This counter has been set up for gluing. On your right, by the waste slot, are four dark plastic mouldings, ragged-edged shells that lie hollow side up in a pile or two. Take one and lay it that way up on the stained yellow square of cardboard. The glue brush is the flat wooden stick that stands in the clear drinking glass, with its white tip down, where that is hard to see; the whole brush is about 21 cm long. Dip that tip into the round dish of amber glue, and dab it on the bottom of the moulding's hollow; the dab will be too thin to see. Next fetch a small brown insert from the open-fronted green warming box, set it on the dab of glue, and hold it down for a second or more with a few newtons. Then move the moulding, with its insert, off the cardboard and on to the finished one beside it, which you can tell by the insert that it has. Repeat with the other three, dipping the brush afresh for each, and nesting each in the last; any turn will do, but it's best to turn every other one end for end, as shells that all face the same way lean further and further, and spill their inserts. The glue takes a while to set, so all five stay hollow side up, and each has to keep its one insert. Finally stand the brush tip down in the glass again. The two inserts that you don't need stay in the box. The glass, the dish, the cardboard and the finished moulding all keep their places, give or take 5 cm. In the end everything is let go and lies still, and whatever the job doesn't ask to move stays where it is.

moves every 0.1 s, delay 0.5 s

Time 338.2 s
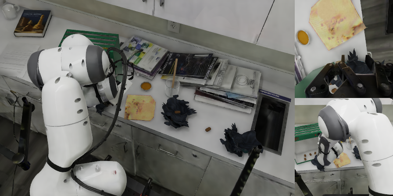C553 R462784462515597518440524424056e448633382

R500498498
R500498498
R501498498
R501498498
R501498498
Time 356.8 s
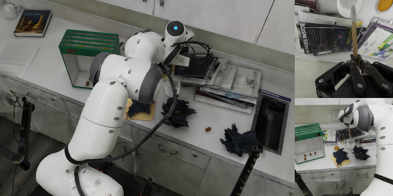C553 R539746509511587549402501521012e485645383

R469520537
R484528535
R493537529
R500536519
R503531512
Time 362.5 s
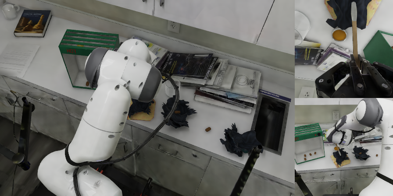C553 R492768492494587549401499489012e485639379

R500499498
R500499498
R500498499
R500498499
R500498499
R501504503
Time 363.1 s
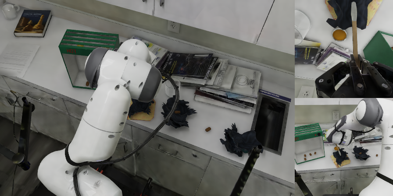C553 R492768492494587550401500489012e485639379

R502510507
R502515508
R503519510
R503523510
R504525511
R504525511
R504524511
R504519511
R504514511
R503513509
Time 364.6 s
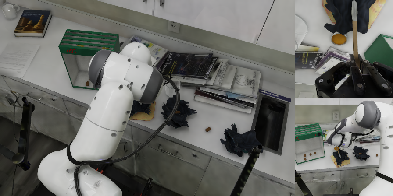C553 R492774492494587549401499490012e487644382

R503455504
R503449501
R511456499498503501490
R520465497498506501490
R536474499498510502490
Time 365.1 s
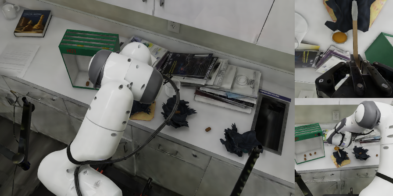C553 R493772494494586550401500490012e486643381

R548479503498513502490
R561479510500516503490
R569476517501518503490
R571475521502518503490
R571476524502518503490
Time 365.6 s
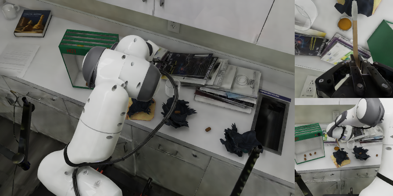C553 R498757498497585553400502491012e484636378

R562481525502516503490
R554487525502515503490
R539497523502512503490
R529506520501510503490
R516515516500507503490
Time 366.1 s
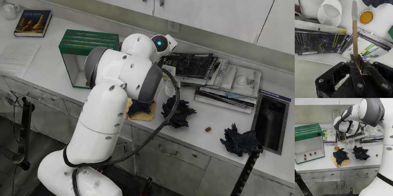C553 R523748500508583555401503510012e486636376

R508520513500504503490
R502517510499503503490
R500512509499502503490
R500506508500502502490
R499503507500502502490
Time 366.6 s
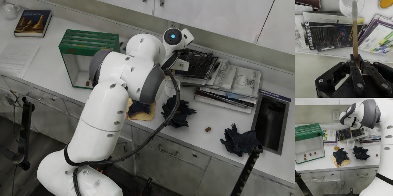C553 R542742505516581556403502524012e488640378

R499502506500502502490
R499502505500502502490
R499503504
R499503502
R500503501
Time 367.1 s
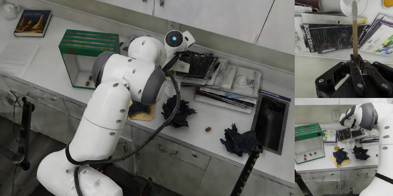C553 R543746507516581556403502526012e488644381

hold
hold
hold
hold
hold
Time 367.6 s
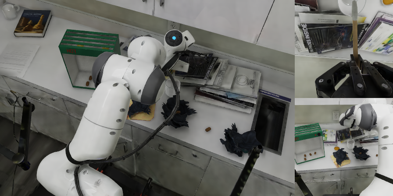C553 R543747508516581556404500527012e488645381

hold
R499507499
R499515498
R499527497502500500490
R500537497504500499490
R501541497505500498490
R501542496504499498490
R501539496503498498490
R501534497503498498490
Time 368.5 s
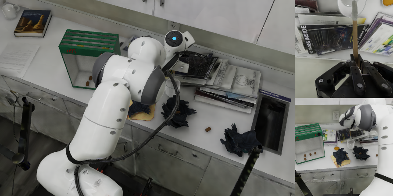C553 R543749508516582555404500528012e489647382

R502524500503498498490
R502517502504498498490
R503508503504498497490
R503501504503498497490
R503497504503498497523
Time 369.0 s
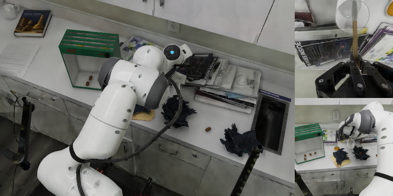C553 R542765505516582555404499529012e491654384

R502496504503498497523
R502496503503498498522
R501497503502498498514
R501498502502498498505
hold
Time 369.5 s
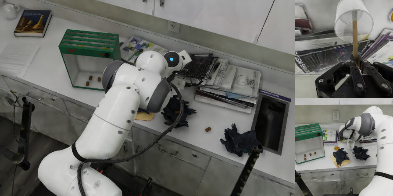C553 R542772504516582556404498529012e493659385

hold
hold
hold
hold
hold
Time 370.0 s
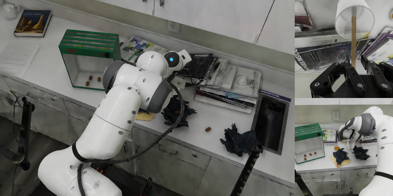C553 R542771505516580558404499528035e494659385

hold
R499492494
R497485489
R496475479
R494466469
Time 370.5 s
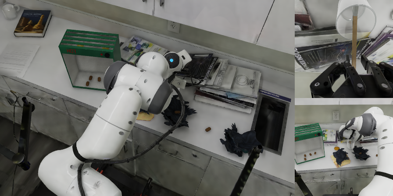C553 R543771505517580558404500527035e494659384

R497470457497503501500
R501477448496507502500
R508492435495512502500
R514503426495517503500
R521512415495522504500
R526515409495524505500
R529514405495526505500
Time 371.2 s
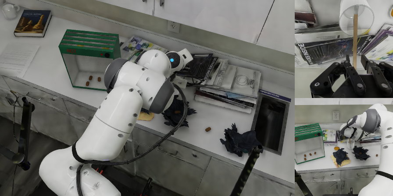C553 R544764501518578560404500529035e496653381

R530513405495527505500
R530511406496527505500
R528510408496527505500
R527510409497527504500
R528509411497527504500
